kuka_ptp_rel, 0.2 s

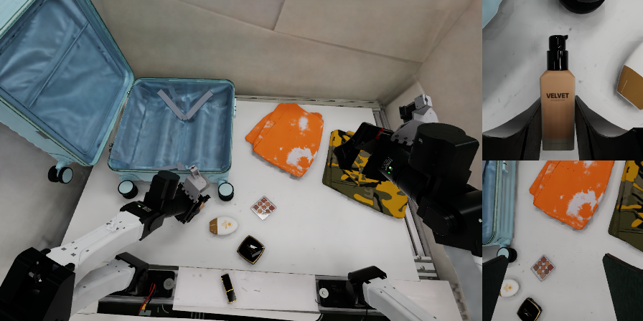R joints 17 53 80 -53 5 23, 249 -229 361, 88 18 -45, 4 -95 -31, 95. L joints -23 63 22 -7 14 16, 228 178 43, 51 -48 -72, -69 -72 -1, 28. Camera -91 23 840, 54 1 -84, 5 -100 2

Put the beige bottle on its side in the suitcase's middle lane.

L: PTP_REL {A1 0.30, A2 -6.25, A3 9.76, A4 -16.23, A5 -0.63, A6 -0.80}
L: GRIP(12.2)
